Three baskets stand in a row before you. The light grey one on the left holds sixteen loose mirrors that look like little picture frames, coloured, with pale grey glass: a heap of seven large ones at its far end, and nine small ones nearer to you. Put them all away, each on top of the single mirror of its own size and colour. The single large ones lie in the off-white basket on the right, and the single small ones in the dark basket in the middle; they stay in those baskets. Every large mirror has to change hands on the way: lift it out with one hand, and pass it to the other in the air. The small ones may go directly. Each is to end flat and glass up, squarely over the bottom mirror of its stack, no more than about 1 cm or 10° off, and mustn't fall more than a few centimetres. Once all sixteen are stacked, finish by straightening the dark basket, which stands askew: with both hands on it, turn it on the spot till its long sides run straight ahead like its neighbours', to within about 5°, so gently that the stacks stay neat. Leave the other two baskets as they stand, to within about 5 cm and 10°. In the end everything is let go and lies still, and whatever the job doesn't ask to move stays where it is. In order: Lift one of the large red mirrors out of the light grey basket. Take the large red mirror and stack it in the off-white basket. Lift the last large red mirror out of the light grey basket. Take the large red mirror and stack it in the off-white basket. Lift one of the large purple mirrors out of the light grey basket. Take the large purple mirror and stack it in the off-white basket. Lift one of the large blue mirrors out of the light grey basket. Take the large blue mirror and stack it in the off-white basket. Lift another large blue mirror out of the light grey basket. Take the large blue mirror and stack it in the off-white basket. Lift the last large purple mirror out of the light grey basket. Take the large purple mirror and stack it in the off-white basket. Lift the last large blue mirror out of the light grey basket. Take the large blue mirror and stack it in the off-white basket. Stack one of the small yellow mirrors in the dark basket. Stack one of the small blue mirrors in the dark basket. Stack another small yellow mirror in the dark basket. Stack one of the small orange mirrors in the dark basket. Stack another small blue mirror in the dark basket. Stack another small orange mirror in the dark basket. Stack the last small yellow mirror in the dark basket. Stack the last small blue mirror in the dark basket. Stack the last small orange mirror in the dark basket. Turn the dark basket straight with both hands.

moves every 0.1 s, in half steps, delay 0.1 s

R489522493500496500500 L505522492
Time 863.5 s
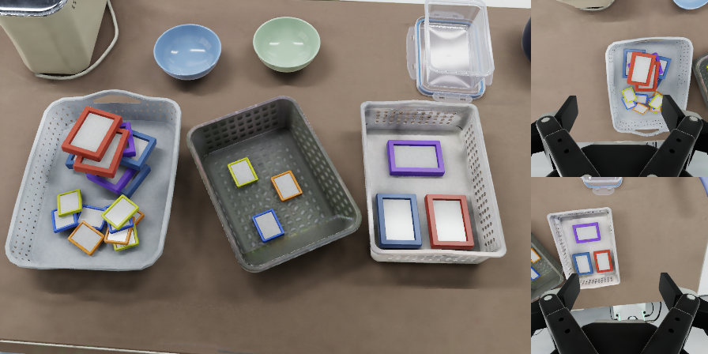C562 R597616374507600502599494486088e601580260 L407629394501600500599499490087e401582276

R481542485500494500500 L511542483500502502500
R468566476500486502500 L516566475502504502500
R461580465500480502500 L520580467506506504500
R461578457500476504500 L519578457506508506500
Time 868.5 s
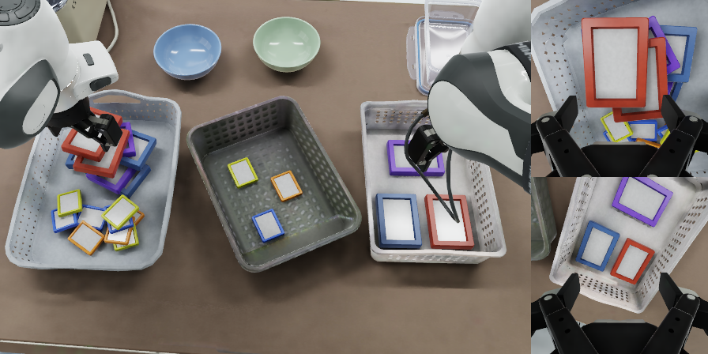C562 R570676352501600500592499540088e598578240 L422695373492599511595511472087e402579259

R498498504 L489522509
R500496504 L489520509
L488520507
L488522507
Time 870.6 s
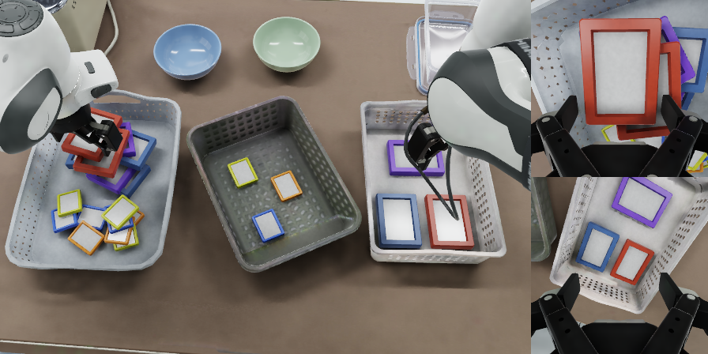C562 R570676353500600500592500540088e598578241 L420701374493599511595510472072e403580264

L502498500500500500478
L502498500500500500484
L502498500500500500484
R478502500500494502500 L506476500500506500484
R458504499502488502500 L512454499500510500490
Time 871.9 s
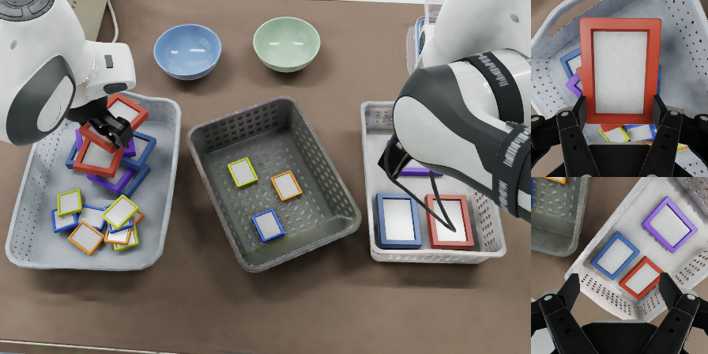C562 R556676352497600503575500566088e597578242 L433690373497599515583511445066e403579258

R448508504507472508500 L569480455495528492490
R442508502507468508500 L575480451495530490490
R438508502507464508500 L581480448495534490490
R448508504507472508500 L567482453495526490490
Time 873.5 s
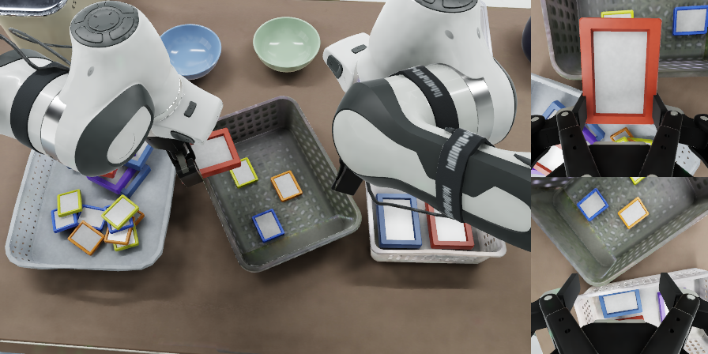C562 R528678351482598502517501599088e594579249 L472687358512599510532506405066e404579257

R444508504503472510500 L582492466489528493490
R444508504503472508500 L580492468489528493490
R444506502503472508500 L580492468489528493490
R456504501502480506500 L562492473490520495490
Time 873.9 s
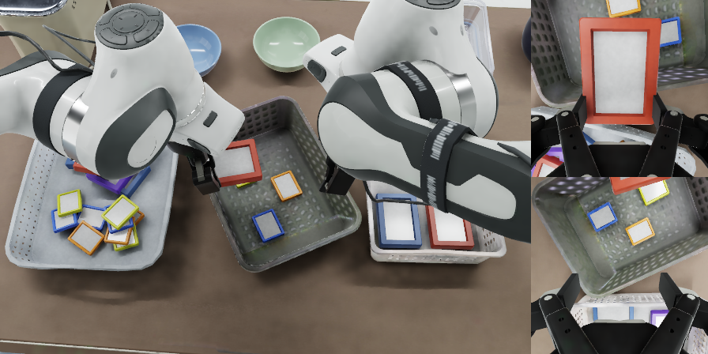C562 R522679351479598500502500600088e593579252 L481687354514599507518505402066e405579258

R458506501500486506500 L556492474490514495490
R460506501500492504500 L550492476490510495490
R460504499500494504500 L550490474490508495490
R460504499500494504500 L548490474490506495490
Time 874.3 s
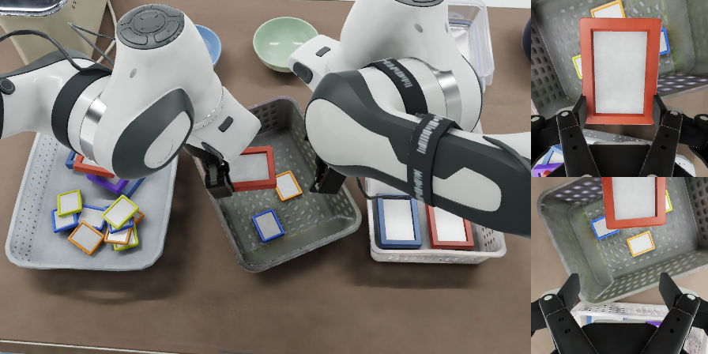C562 R517679352478597499496500600088e592580254 L486687353515599506511504401066e407580260

R464504499500494504500 L546490475490504495490
R468504498500496504500 L542492477490504495490
R468504498 L540492477490504497490
R468504498500496504500 L540492477490504497490
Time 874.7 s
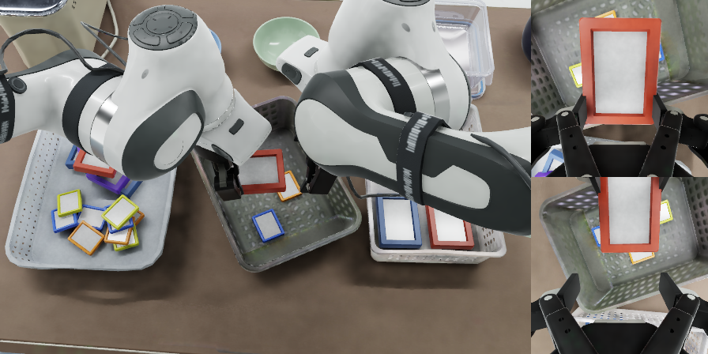C562 R514680351477597498494500600088e591580256 L489686352515599505509504400066e408580261

R472504498 L538492477490502497490
R476504500 L533492480490502497490
R482504499 L527492482492500497490
R484504499 L523492482492500497490
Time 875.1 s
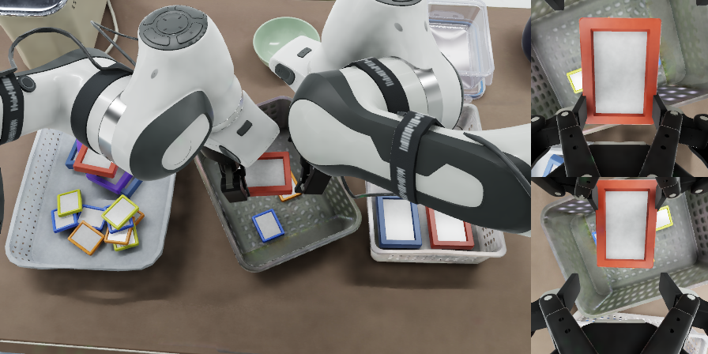C562 R512680352477597498492501600088e590581256 L491686351515599505507503400066e408580262

R486504499 L521492482492498497490
R486504497 L521492482492498497490
R488502499 L519492485492498497490
R490502501 L513496491494500496490
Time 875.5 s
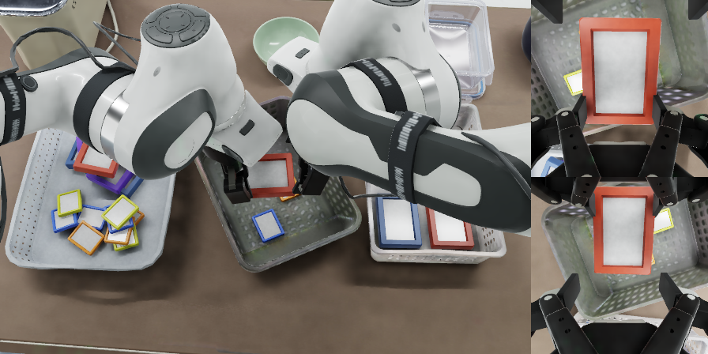C562 R511680351476597497492501600088e590581257 L493686350516599502508501400066e409580262

R496502502 L508498495
hold
hold
hold
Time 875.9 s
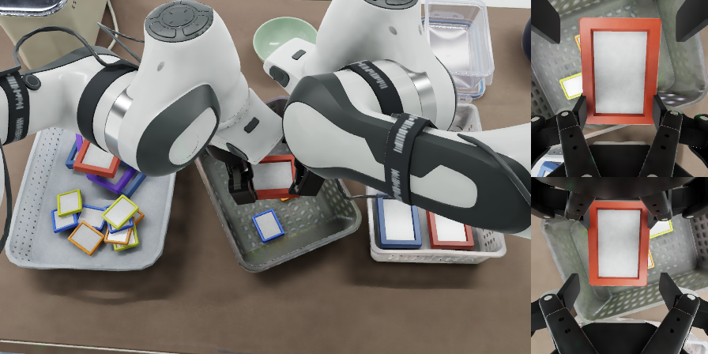C562 R510680351475597498492500600088e590581257 L494685349517599500508499400066e409580263

hold
hold
hold
hold
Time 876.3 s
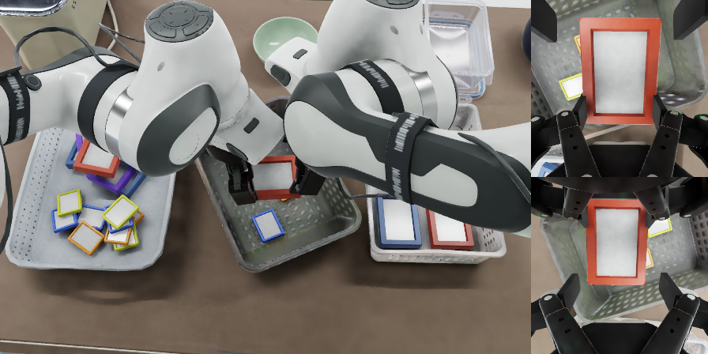C562 R511680351475597498492500600088e590581257 L494686349517599500508499400066e409580263

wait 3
R498508498
R494516496
R492520495
R492522495
R494522494502502498500
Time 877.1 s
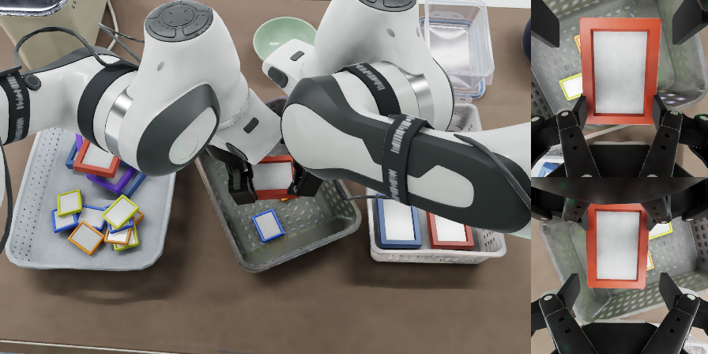C562 R509682351475597498492500600088e589581258 L494686349517599500508499400066e409580263

R496524494
R498524494
R500524494
R502518496
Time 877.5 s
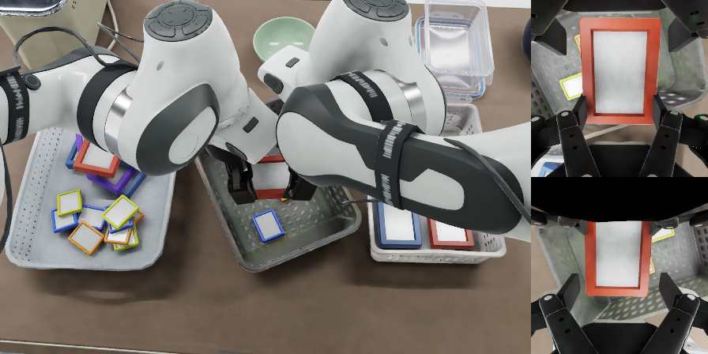C562 R508684351475597498491500600088e589581259 L494685349517599500508499400066e409580263

R504512496
R504508496
R504506496
R504506496
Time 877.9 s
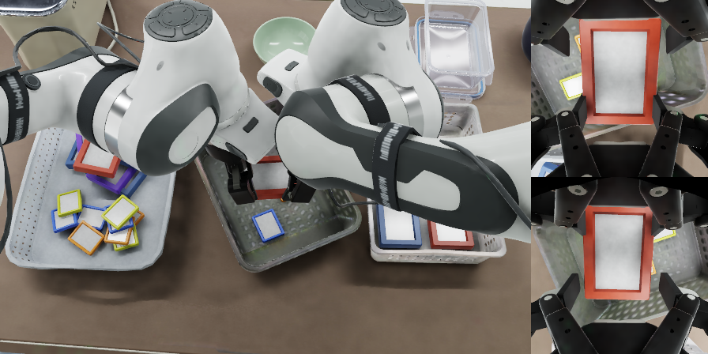C562 R508685351475597498491500600088e589581259 L494685349517599500508499400066e409580263

R504506496
R504504496
R504504496
R506500498
R508500501
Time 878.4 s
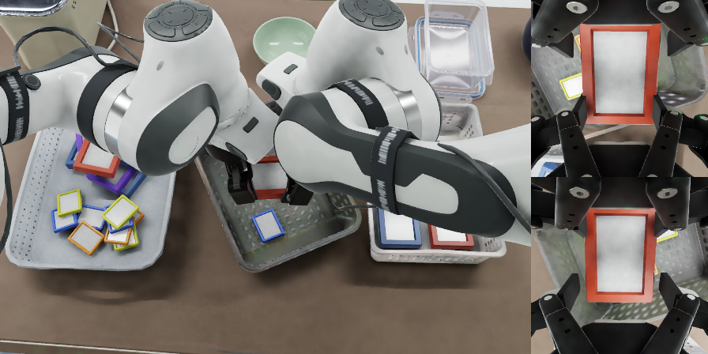C562 R507686350475597498493500600088e589581259 L494685349517599500508499400066e409580263

R508498503
R508498501
R506496502
R506496502
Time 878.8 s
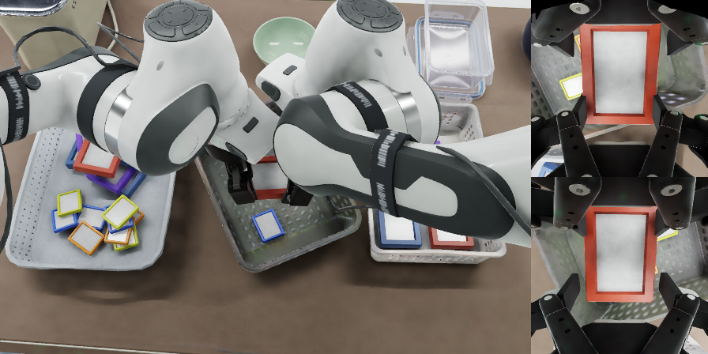C562 R508686351476597499493499600088e589581259 L494685349517599500508499400066e409580263

R504496500
R502496498
R502496498
R500496498
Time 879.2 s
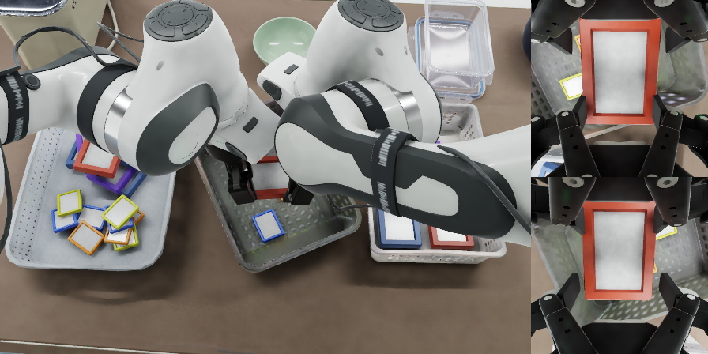C562 R508686351476597499493499600088e589581259 L494685349517599500508499400066e409580263

hold
hold
hold
hold
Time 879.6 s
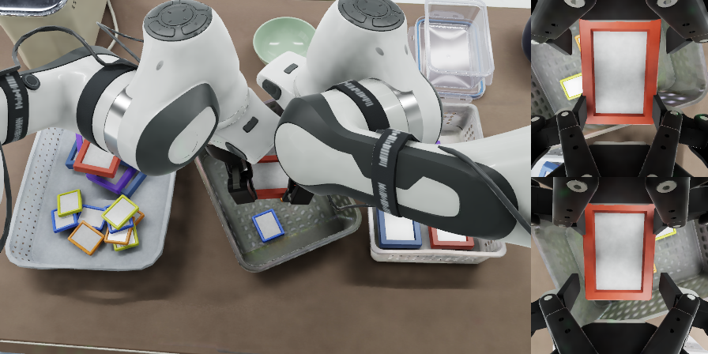C562 R508686351476597499493499600088e589581259 L494685349517599500508499400066e409580262

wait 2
R502502498498500500463
R502504498498500500463
R500502498498500500463
R500502498500500500479
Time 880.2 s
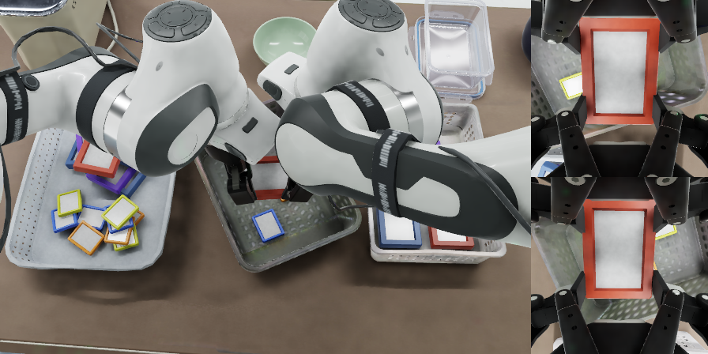C562 R508686351476597499493499600066e589581259 L494685349517599500508499400066e409580262

R498500500500500500485
R498500500500500500485
R498500500500500500485 L500500500500500500521
L500500500500500500521
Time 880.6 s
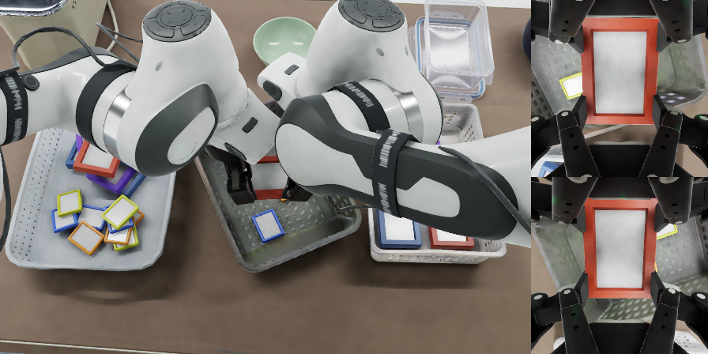C562 R509686351476597499493499600066e589581259 L494685349517599500508499400066e409580262

L500500500500500500521
L500500500500500500514
hold
hold
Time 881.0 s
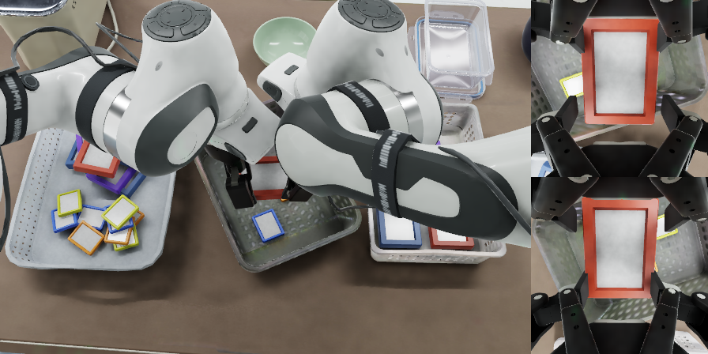C562 R508686350476597499493499600066e589581259 L494685349517599501508499400087e409580262

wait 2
R524500502 L482494499
R550502502 L464486501
R572502499502516502490 L444482504502490502500
R584500496504530502490 L428482505502478502500
R585498488506542502490 L422488508502468504500
